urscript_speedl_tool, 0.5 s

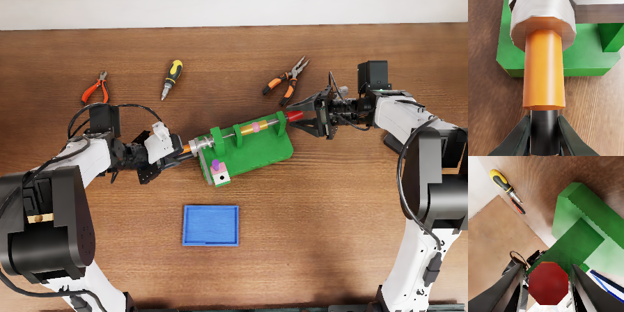R 133 799 407, -89 43 15, 23 70 -67, 37. L -142 844 318, 68 70 23, 32 1 -95, 19. Camera 883, 0 93 36, 100 1 0

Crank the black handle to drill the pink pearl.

speedl(in_tool([0.000, 0.000, 0.000, 0.00, 0.00, 0.00]), a=5) # right
rq_move(154) # right
speedl(in_tool([0.043, -0.077, -0.029, 0.00, 0.00, 0.00]), a=5) # left
rq_move(241) # left
